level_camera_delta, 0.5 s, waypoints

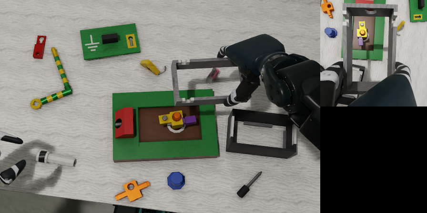R 126 766 333, -33 94 4, -10 -7 99, 82, tips -3 37 201, 3 132 199, -12 80 139, -35 88 135, -57 99 133. L -261 783 186, 93 30 21, -30 33 90, 40, tips -16 76 182, -7 168 173, 5 111 123, 28 117 119, 51 127 115. Camera 1006, 0 94 33, 100 0 0

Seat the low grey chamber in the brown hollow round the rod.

R429601470482504484455 L500500500500500500506t500501500i500500500
